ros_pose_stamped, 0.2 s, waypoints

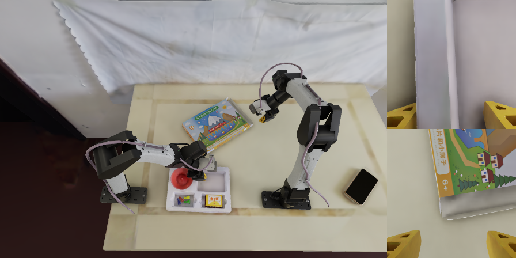R 378 -254 111, -6 42 -90, 89 44 14, 51. L 118 -1 17, -5 -54 -84, -100 4 4, 43. Camera -160 28 935, 48 3 -88, 4 -100 -1
right_pose: {position: {x: 0.3783, y: -0.2535, z: 0.1107}, orientation: {x: -0.502, y: -0.837, z: -0.169, w: 0.139}}
right_gripper: {position: 0.0507}
left_pose: {position: {x: 0.1180, y: -0.0010, z: 0.0167}, orientation: {x: 0.670, y: -0.686, z: 0.182, w: 0.216}}
left_gripper: {position: 0.0429}

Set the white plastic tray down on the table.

right_pose: {position: {x: 0.3760, y: -0.2538, z: 0.1000}, orientation: {x: -0.505, y: -0.838, z: -0.142, w: 0.149}}
right_gripper: {position: 0.0502}
left_pose: {position: {x: 0.1331, y: -0.0233, z: 0.0688}, orientation: {x: 0.675, y: -0.661, z: 0.240, w: 0.224}}
left_gripper: {position: 0.0432}
